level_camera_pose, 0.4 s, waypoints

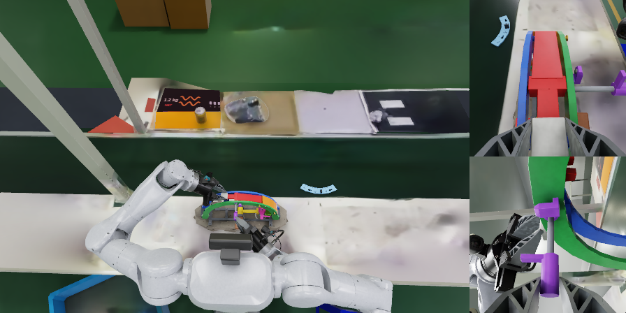R -19 1074 378, -67 -8 73, -12 99 0, 13. L -69 1057 471, 73 68 -3, -3 -1 -100, 26. Camera 1317, -2 85 53, 100 2 0
R495769345433492573488599500013 L483764368573568497497499400026

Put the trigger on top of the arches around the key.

R496768347433491574488599501000 L483764368573568497497499400000
